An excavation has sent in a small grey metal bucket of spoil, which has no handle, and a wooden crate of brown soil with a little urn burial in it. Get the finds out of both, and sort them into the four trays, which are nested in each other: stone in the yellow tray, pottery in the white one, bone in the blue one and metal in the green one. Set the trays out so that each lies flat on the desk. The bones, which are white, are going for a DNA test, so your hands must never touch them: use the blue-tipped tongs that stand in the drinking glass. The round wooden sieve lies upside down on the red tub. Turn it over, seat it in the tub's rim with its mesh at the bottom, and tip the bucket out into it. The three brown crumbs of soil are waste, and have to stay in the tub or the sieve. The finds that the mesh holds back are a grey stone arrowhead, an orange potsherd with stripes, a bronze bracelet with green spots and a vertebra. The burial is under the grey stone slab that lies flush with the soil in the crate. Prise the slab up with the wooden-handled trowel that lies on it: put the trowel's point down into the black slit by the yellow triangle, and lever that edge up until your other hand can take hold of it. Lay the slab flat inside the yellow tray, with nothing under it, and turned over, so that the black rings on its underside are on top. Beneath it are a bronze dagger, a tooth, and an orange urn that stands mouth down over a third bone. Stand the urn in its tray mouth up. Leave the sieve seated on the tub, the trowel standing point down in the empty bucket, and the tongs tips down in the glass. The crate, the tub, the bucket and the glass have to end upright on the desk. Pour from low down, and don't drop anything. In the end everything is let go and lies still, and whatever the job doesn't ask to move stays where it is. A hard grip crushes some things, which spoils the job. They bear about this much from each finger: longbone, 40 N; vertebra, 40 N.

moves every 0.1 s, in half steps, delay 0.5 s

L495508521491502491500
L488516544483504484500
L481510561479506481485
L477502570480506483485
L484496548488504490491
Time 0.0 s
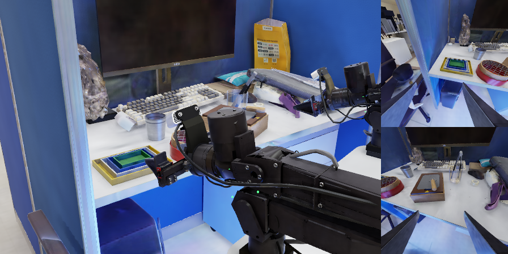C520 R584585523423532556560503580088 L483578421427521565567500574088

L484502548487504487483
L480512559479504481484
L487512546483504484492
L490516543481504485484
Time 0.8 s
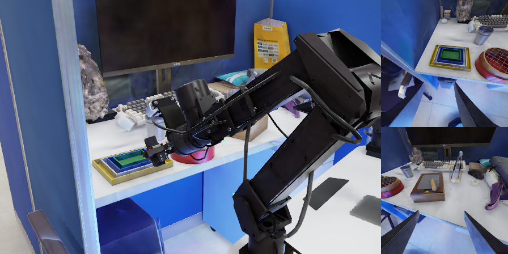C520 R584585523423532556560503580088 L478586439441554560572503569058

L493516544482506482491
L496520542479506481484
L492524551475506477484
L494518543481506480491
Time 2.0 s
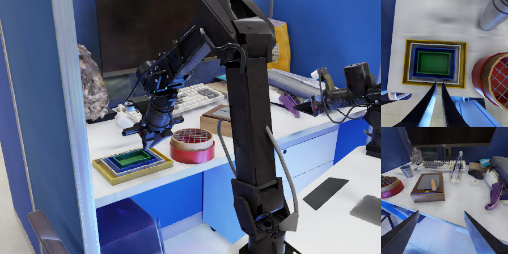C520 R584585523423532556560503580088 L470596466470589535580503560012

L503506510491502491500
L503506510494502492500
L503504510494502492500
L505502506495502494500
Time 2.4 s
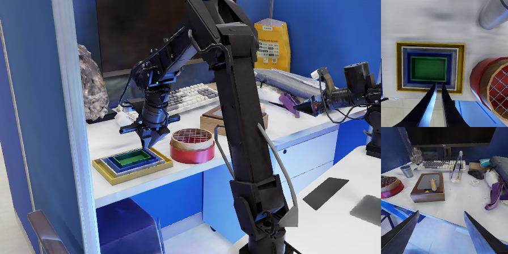C520 R584585523423532556560503580088 L469598470476593529581502559012

L505500502
L506500499
L505500497
L504500498
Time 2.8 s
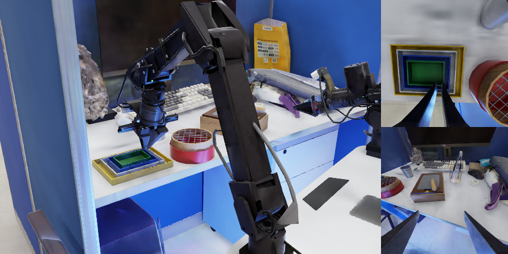C520 R584585523423532556560503580088 L468599472480595525581502558012

L504500500
L504500498
hold
hold
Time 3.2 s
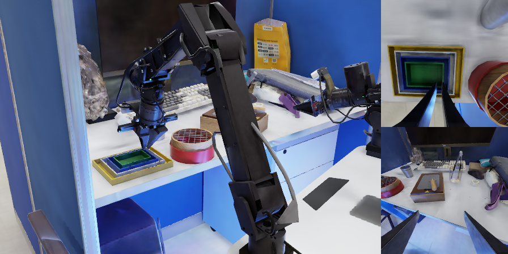C520 R584585523423532556560503580088 L468600473482595524582501558012

hold
L502508508500502500500
L501516515
L500520518502504499500
L497510513
L495508509
L495510507
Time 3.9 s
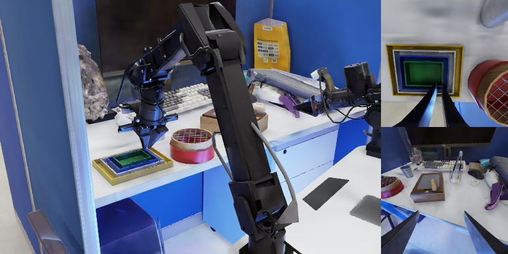C520 R584585523423532556560503580088 L469600473482596523582501558012

L494516505
L494516505
L494518505
L495512503
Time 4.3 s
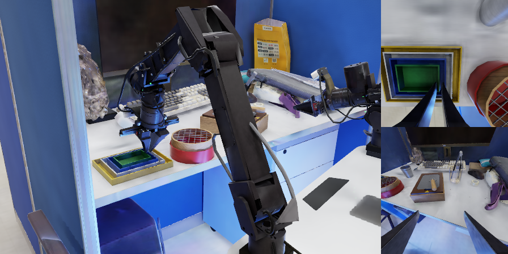C520 R584585523423532556560503580088 L469603475484596524583500556012

L496506502500500500488
L496502500500500500488
hold
hold
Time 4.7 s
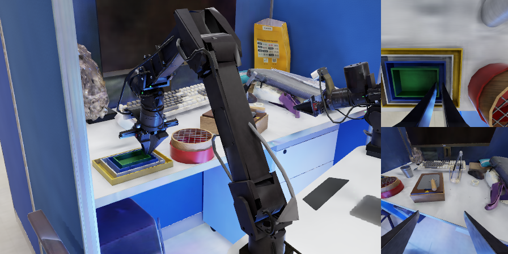C520 R584585523423532556560503580088 L469605476484596524583500556012

hold
hold
hold
hold
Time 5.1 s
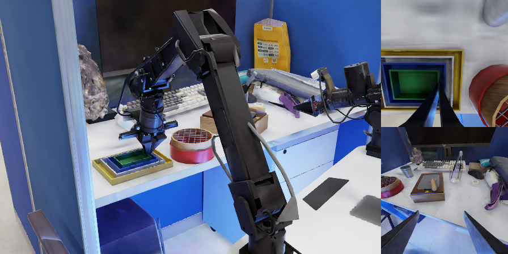C520 R584585523423532556560503580088 L469606476484596524583500556003

hold
L501478502504500504498
L501454502510500506498
L498412501516500510498
L496380502522500513498
L511372504525500514498
L524376508524500513498
L553390521522502509498
L570404528521502507498
L571428532520502504498
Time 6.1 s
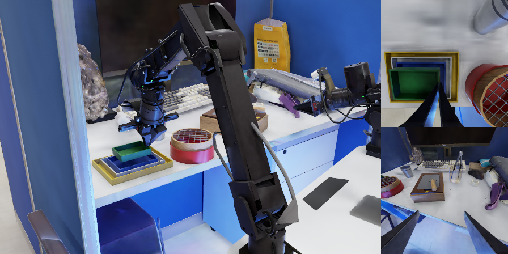C520 R584585523423532556560503580088 L468596476480593530583499556003

L563446529516500501498
L557454525513498500498
L535466516510498502498
L538468517508498503498
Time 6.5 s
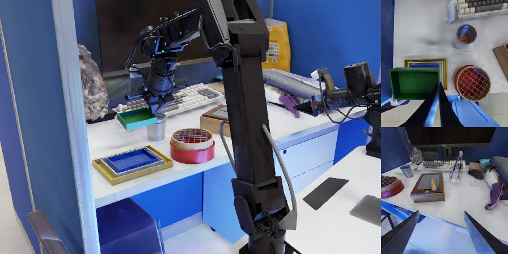C520 R584585523423532556560503580088 L475575480475586545585497553003

L550470524507498501498
L564468531509500500498
L543478519506500499498
L538490519
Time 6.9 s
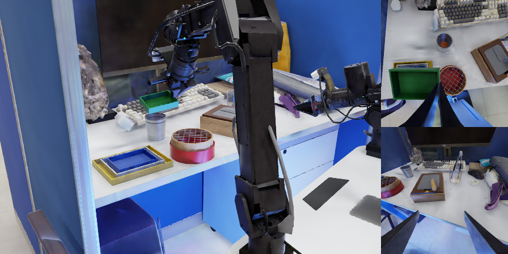C520 R584585523423532556560503580088 L488567485478582553586492550003

L550494524502498499498
L567496532502500499498
L544494521
L538502519499498498498
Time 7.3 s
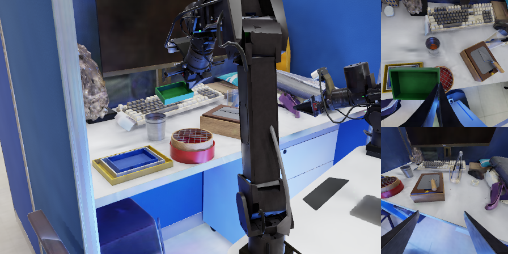C520 R584585523423532556560503580088 L499562490479580557588489547003

L547508523497498499498
L561516528495500498498
L543508519
L533514517496498500498
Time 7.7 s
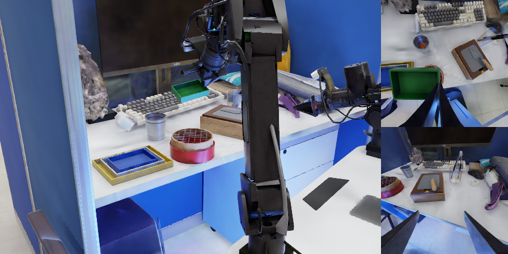C520 R584585523423532556560503580088 L509562495482580557588488545003

L542522522493498499498
L554532524490500498498
L540520514
L526528512494498501498
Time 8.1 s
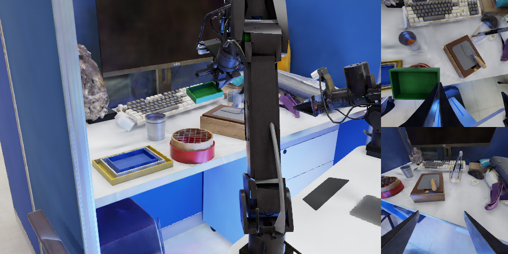C520 R584585523423532556560503580088 L520565500485582555589488544003

L526540516491498500498
L534558519488498499498
L525536510491500500498
L513536505492498502498
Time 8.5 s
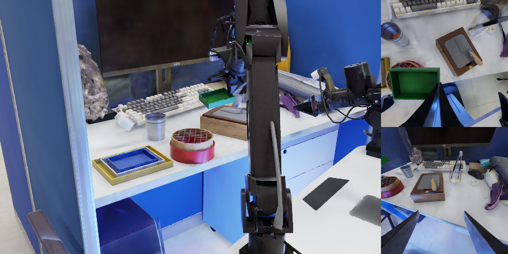C520 R584585523423532556560503580088 L528571504487586550590488543003

L504548504492498502498
L506570504487498502498
L504546504492498502498
L504542503493498504498
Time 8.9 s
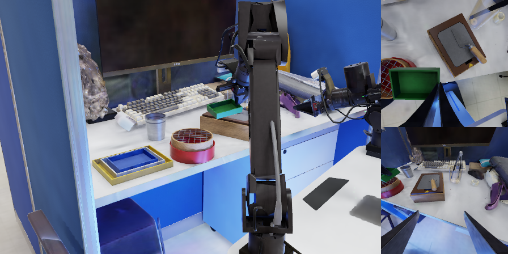C520 R584585523423532556560503580088 L534581506488589544590491543003

L501540506495498503498
L499548503493498504498
L497538504493498504498
L497524504
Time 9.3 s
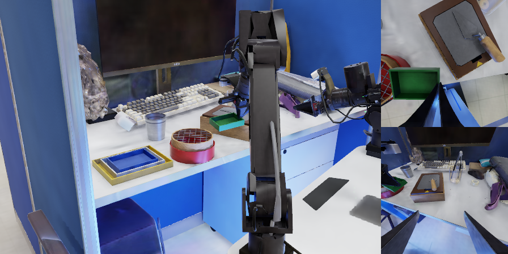C520 R584585523423532556560503580088 L535592507488592537590494544003

L496520502496498502498
L496516502
L496514502497498504498
L496510502
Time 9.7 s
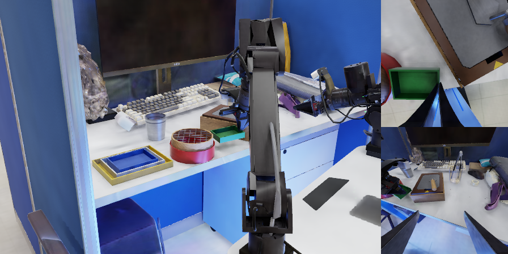C520 R584585523423532556560503580088 L536601507488594531590498543003

L496510502499498503498
L496510502499498503498
L496510502497498504498
L495504503
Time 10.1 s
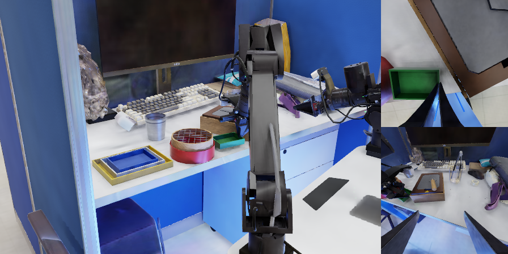C520 R584585523423532556560503580088 L536606507487595528590499544003

L495504498499498503514
L495504498499498503511
L495504498499498503507
L496498500
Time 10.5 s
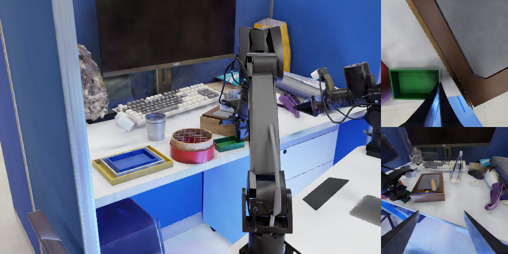C520 R584585523423532556560503580088 L536609507487596526590500543003

L496496500
L496496500
L497496499
hold
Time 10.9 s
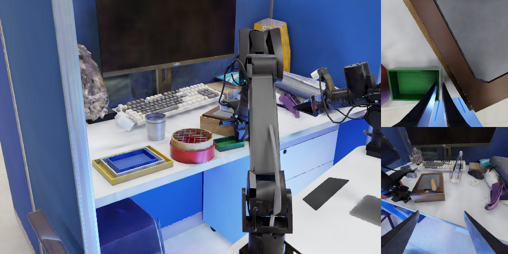C520 R584585523423532556560503580088 L536610507487596526590501543013

hold
hold
hold
L501474502506500499500
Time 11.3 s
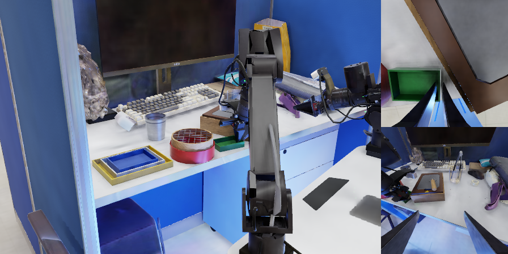C520 R584585523423532556560503580088 L536610507486596526590501544013

L501450502509500500500
L488416499515498499500
L478398491517498498500
L454426478513498498500
L437466468504498500500
L429494466500498500500
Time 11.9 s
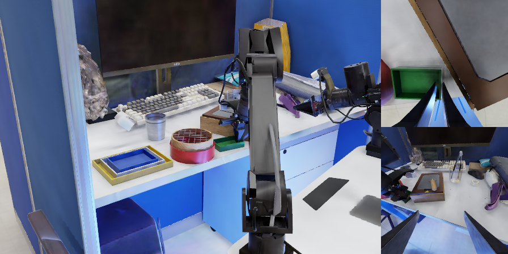C520 R584585523423532556560503580088 L536607507486595527590501544013

L459496480
L462492486504500498500
L454496478502500499500
L436496469
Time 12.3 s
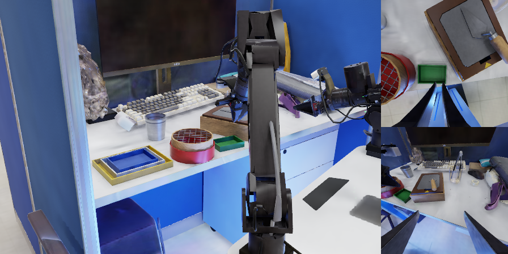C520 R584585523423532556560503580088 L530592504486593535589496546013

L453494481
L458496483502500499500
L454496478
L437496471500500500500
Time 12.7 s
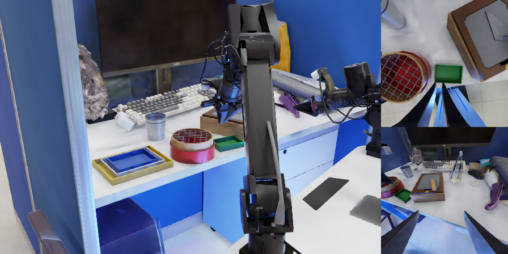C520 R584585523423532556560503580088 L520591499484593534588497548013

L451496482
L458498483503500501500
L454498478
L435494472502500499500
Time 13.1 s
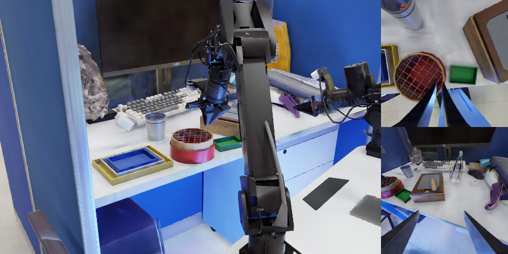C520 R584585523423532556560503580088 L510590494483593533586498550013

L453496481
L459498480500500500500
L454498478
L436496469500500500500
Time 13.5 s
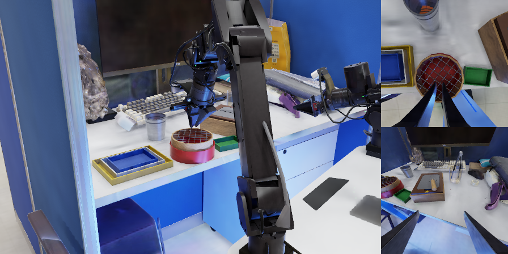C520 R584585523423532556560503580088 L499590489482593532585499552013

L454498478
L464510482499502498500
L469518482498502496500
L462520481496500497500
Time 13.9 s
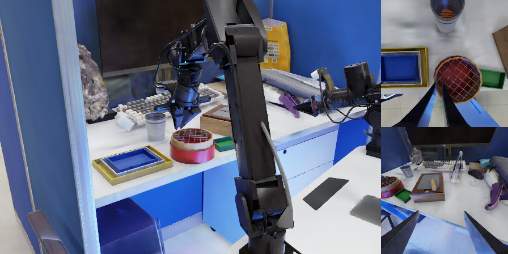C520 R584585523423532556560503580088 L489589484481593531584499554013

L464520486
L479516493
L494518501499504498500
L501524502497504495500
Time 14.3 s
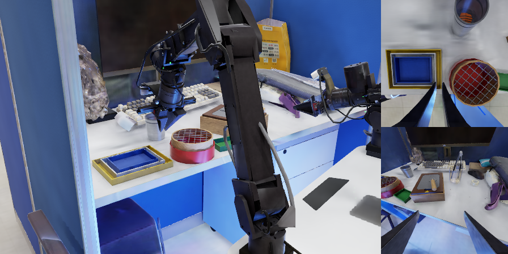C520 R584585523423532556560503580088 L479589479480593530583500556013

L504528503497502495500
L502524504497502495500
L502522504
L502522504498502496500
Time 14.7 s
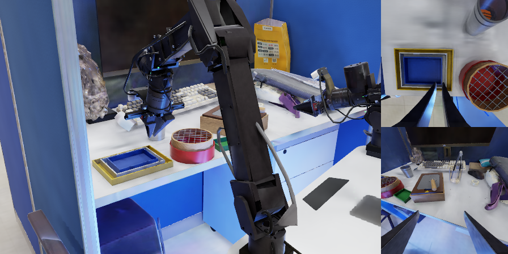C520 R584585523423532556560503580088 L472592475479594528582501557013

L503520505
L502516504
L502510504
L502506504
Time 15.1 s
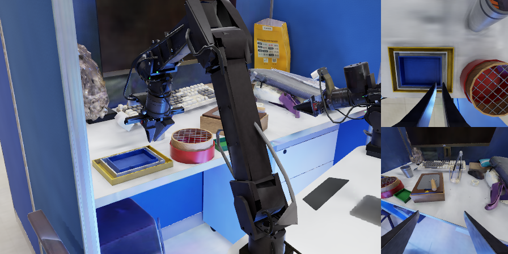C520 R584585523423532556560503580088 L473596475481595525582501557013

L502506504
L501506502
L501506502
L502506504
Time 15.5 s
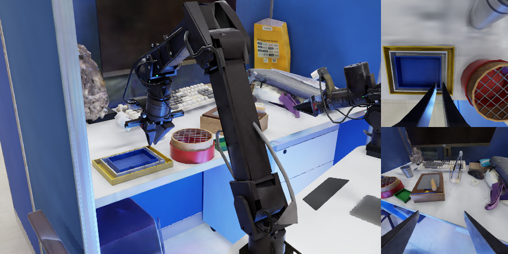C520 R584585523423532556560503580088 L473598475481595524582501557013

L503504501
hold
hold
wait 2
L496512504
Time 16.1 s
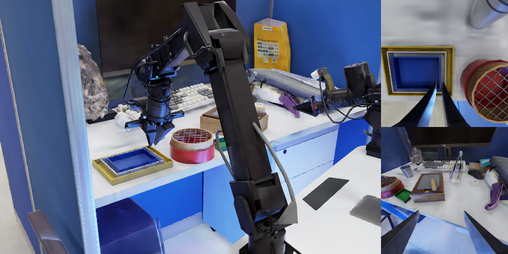C520 R584585523423532556560503580088 L473598476482595525583501556013

L490524507
L489528505
L493518504
L496514504
L496514506
L498516505
